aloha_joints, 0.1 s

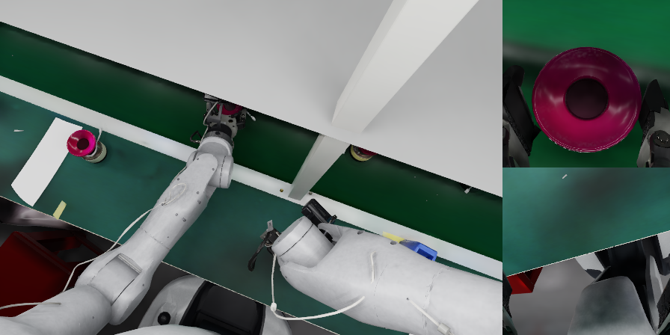R joints -140 78 128 -119 130 34 -15, 275 -67 151, -1 8 -100, -42 -91 -6, 120. L joints 65 -93 -76 -68 85 25 -18, 613 204 88, 89 19 -42, 21 -98 0, 81. Camera 245 -1 919, 25 10 -96, 36 -93 0
[1.135, -1.626, -1.331, -1.190, 1.488, 0.439, -0.314, 0.67, -2.442, 1.367, 2.242, -2.073, 2.275, 0.594, -0.259, 0.99]

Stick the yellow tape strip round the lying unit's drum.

[1.125, -1.630, -1.336, -1.171, 1.480, 0.434, -0.295, 0.34, -2.442, 1.367, 2.242, -2.073, 2.275, 0.594, -0.259, 1.00]
